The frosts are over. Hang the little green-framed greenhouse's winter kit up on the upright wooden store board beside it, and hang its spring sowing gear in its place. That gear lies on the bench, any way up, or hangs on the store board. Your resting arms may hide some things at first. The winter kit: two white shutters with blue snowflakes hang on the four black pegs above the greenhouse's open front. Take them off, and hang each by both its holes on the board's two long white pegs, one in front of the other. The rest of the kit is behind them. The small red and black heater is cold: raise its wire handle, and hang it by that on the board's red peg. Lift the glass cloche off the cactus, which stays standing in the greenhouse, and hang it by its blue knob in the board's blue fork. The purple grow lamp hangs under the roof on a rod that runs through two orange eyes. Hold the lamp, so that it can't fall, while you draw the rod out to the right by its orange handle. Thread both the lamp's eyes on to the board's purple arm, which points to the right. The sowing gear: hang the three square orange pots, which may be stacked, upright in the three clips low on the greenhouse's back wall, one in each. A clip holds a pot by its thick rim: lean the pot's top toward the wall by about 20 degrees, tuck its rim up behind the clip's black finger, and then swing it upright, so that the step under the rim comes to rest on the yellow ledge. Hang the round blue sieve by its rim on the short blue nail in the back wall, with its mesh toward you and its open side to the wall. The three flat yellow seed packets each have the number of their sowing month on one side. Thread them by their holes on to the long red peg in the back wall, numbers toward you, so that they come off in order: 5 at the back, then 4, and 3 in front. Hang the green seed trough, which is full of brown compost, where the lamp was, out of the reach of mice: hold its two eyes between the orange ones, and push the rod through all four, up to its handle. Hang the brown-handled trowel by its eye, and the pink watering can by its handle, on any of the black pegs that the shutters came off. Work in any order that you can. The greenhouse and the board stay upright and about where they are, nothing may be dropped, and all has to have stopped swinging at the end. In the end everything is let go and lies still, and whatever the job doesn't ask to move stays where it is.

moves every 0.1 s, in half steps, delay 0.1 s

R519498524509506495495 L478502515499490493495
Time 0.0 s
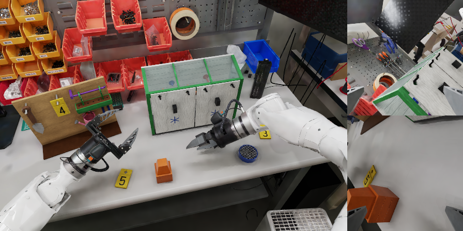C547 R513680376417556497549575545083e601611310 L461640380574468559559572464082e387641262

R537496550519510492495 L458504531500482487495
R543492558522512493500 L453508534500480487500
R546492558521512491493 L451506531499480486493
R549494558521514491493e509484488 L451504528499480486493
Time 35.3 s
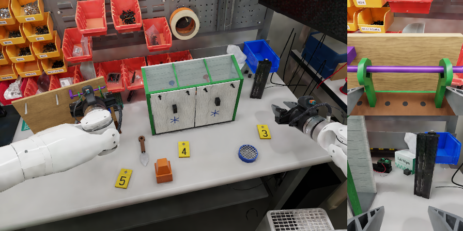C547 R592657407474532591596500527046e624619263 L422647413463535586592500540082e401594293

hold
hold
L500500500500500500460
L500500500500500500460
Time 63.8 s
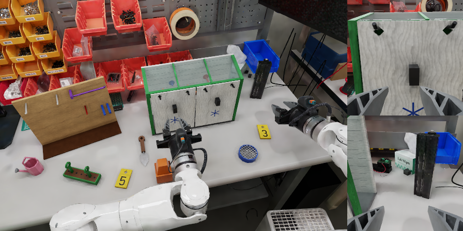C547 R592657407474532591596500527045e624619263 L496658395483500599599502517032e434661301

L511502501499496496500
L512496503
L512496503
L506496501e526532475
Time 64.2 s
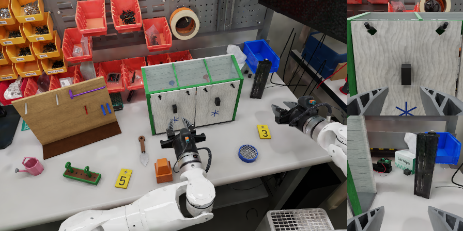C547 R592657407474532591596500527045e624619263 L499658395482500598598501518032e438666299

L501496502e519532472
L496506501
L495496504
L497496502
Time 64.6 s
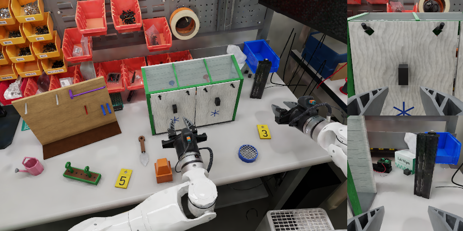C547 R592657407474532591596500527045e624619263 L500658395482500598598501518032e441669296

L497498502
L498498501
hold
L495498519499498498500
L492500535
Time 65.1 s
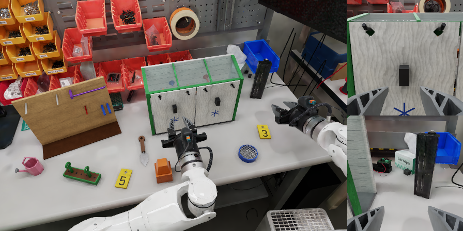C547 R592657407474532591596500527045e624619263 L499658395482500598598500518032e441669296

L490498539e515510490
L492500532e518518484
L492506519
L492502516
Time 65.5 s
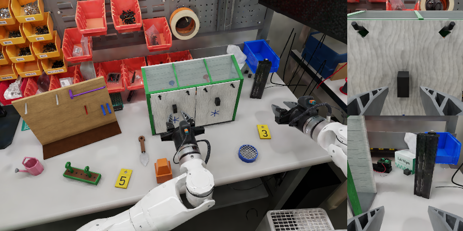C547 R592657407474532591596500527045e624619263 L498658402481500598598500519032e443670295

L497502515
L498498517e516512488
L500500516e519516485
L496504514
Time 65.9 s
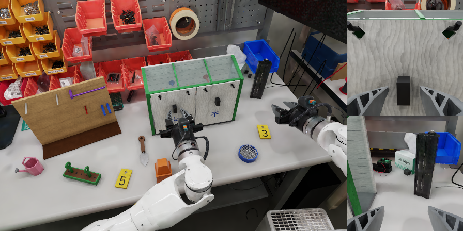C547 R592657407474532591596500527045e624619263 L497657405481500598598500519032e445671294

L494502515
L497500510
hold
Le509506493
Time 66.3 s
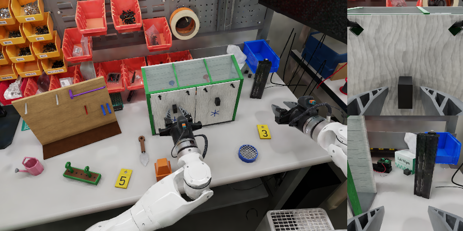C547 R592657407474532591596500527045e624619263 L496658407481501598598500519032e446672293

L503498500500500500467e509506493
L499502498500500500467
L500500500500500500480
L500502500500500500486
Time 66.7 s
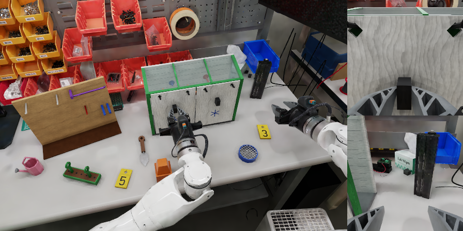C547 R592657407474532591596500527045e624619263 L497658407481500598598500519014e447672293

L500500500500500500486
L500500500500500500486
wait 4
L500494500
L500488497
L503488488
L505488478
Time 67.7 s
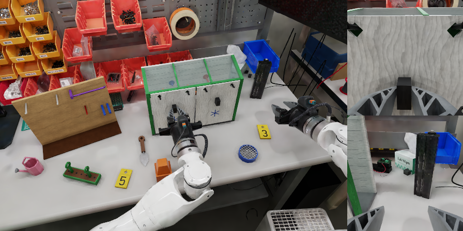C547 R592657407474532591596500527045e624619263 L496657407481501598598500519014e447673292

L508494468e512520473
L510494461e512524467
L485490458495502497490
L458480454492502496490
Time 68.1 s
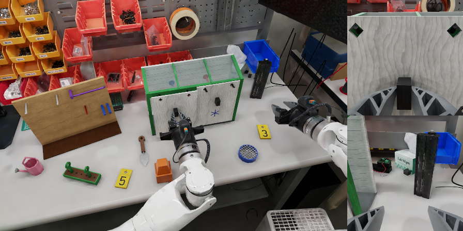C547 R592657407474532591596500527045e624619263 L497656400481502598598501519014e447676288

L456480466496500495490
L453484476496500495490e480516465
L440486479492502496490e476516460
L425482480493500495490
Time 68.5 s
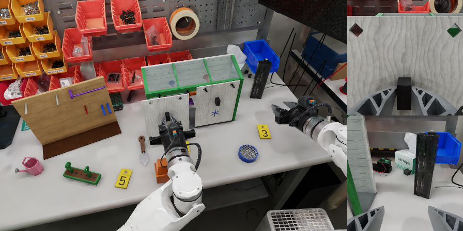C547 R592657407474532591596500527045e624619263 L488654394482508598598500518014e442679282

L454484487
L456488489496500498490
L443490486493500498490
L422482485496498498490e470506465
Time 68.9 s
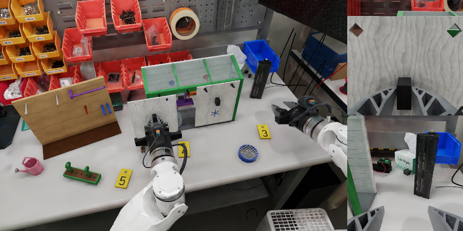C547 R592657407474532591596500527045e624619263 L478653391482513598598499518014e436680277

L454488490e487506474
L451490490499498498490
L440490491498498497490
L423488489498496497490
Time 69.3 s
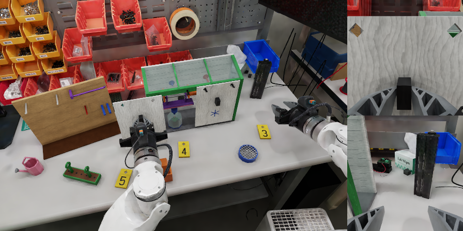C547 R592657407474532591596500527045e624619263 L466652389482516597598498519014e432681271

L454490493
L452490494500498500490
L441494493498498501490
L421490494500494503490
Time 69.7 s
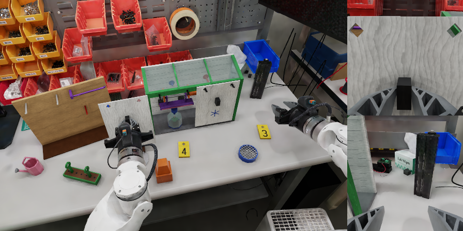C547 R592657407474532591596500527045e624619263 L455651388481518596598498520014e426679267

L453492496e461484490
L452494497503496500490e459480487
L442494497
L425494495501494502490
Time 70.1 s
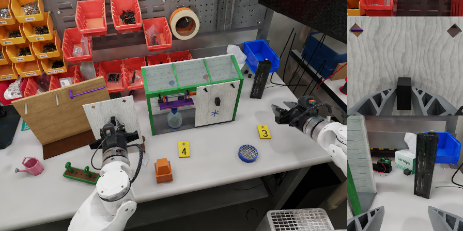C547 R592657407474532591596500527045e624619263 L443651387478518596597498523014e418676264

L452492497
L455494497503496500490
L442498497504496502490
L422498498504492505490
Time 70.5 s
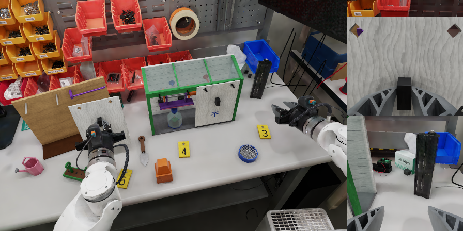C547 R592657407474532591596500527045e624619263 L432650387475517595597498526014e412674259

L452500500
L452502500504496502490
L440502499506496501490
L419504498505492503490
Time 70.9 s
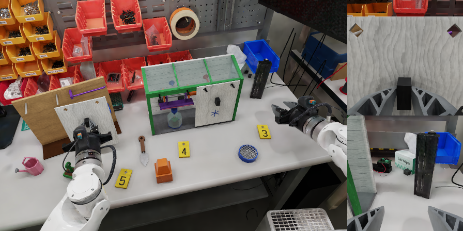C547 R592657407474532591596500527045e624619263 L421651386471514595596499529014e407671253

L450498498502494503490
L450502498504494505490
L439500500508494504490
L428506499507492505490
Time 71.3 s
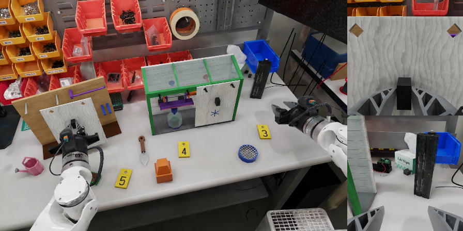C547 R592657407474532591596500527045e624619263 L409652386467510594594499533014e404668248

L452502500505494503490
L462502500505496503490
L463500498505496503490
L462502497505494503490
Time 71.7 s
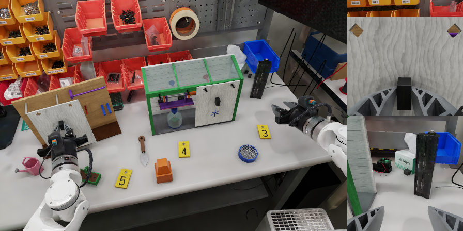C547 R592657407474532591596500527045e624619263 L399653386464506593593500537014e402666244

L472498499504496502490
L477500500504498502490e491488495
L482498499e491488495
L484502500
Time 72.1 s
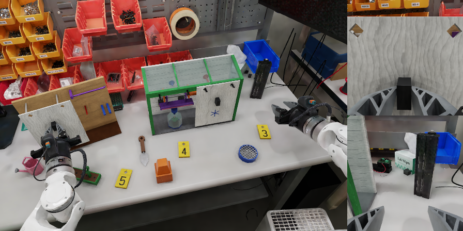C547 R592657407474532591596500527045e624619263 L394653386461503592592500539014e401665243

L486500501503498500490
L484496500
L487500500
L493498501
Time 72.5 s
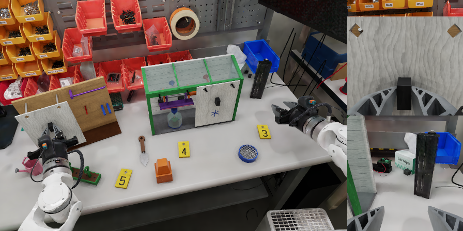C547 R592657407474532591596500527045e624619263 L391654386460502592592499540014e401664242

L496496501
L500496500
L500496500
L501496502
L501494502
L501496502
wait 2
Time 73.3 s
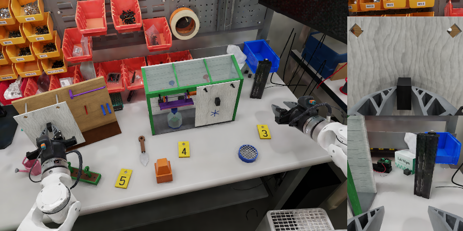C547 R592657407474532591596500527045e624619263 L390654386460501592592499540014e400664242

hold
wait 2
L500498503501498502490
L499498506504498502490
L495500509
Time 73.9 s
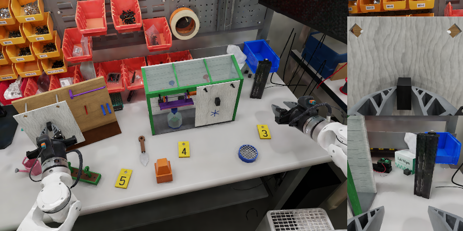C547 R592657407474532591596500527045e624619263 L390653386460500592591500540014e400664242

L494506512
L495502509
L496504508
L498504507
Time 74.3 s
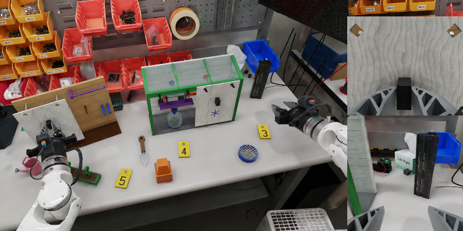C547 R592657407474532591596500527045e624619263 L389653388459499591591500541014e401664244

L499504506
L498504504
L498506504
L498508504
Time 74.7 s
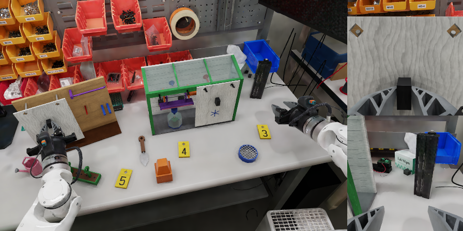C547 R592657407474532591596500527045e624619263 L389653389459499591591499541014e401664245

L497506505
L497504505
L495502509
L496502514
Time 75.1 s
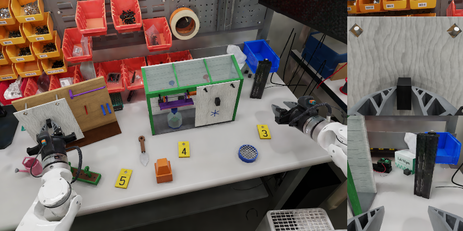C547 R592657407474532591596500527045e624619263 L388654390459499591591500541014e401665246

L494502515
L496504514
L494504512
L494504512
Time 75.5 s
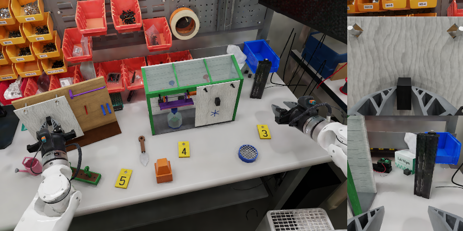C547 R592657407474532591596500527045e624619263 L387654393459499591591499541014e401665249

L493502513
L496504514
L496504514
L496504514
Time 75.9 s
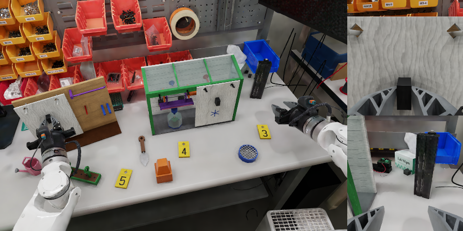C547 R592657407474532591596500527045e624619263 L386654396459499591591499541014e401665251

L493502513
L493502513
L496504514
L496504514
